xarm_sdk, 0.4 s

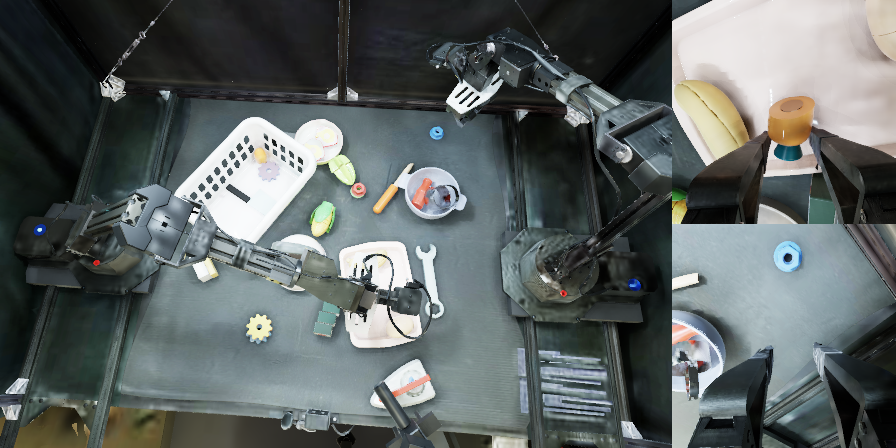R 316 -278 130, 1 0 -100, 73 -68 1, 31. L -58 -74 28, 24 -18 -95, -97 6 -25, 27. Camera -249 -24 942, 34 2 -94, 6 -100 0
right.set_servo_cartesian([315.6, -278.0, 130.1, 179.6, -0.2, 46.9])
right.set_gripper_position(429)
left.set_servo_cartesian([-58.2, -74.3, 27.8, -165.2, -8.9, -96.1])
left.set_gripper_position(382)

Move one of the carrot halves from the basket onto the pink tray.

right.set_servo_cartesian([315.5, -278.1, 129.9, 179.6, -0.1, 46.8])
right.set_gripper_position(449)
left.set_servo_cartesian([-63.4, -75.1, 31.9, -165.5, -9.6, -96.4])
left.set_gripper_position(598)
